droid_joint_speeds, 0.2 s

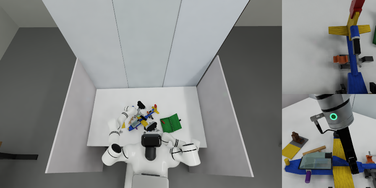R joints 12 110 -151 -107 -11 59 44, 288 2 130, 52 37 -77, 58 -81 1, 61. L joints -57 -111 123 35 104 52 214, 394 36 63, 7 -38 -92, -80 -57 18, 55. Camera -90 41 1522, 46 2 -89, 0 -100 -2

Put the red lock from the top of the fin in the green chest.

[0.00, 0.00, 0.00, 0.00, 0.00, 0.00, 0.00, 0.00, -0.01, -0.04, -0.01, -0.07, -0.01, -0.03, 0.04, 0.10]
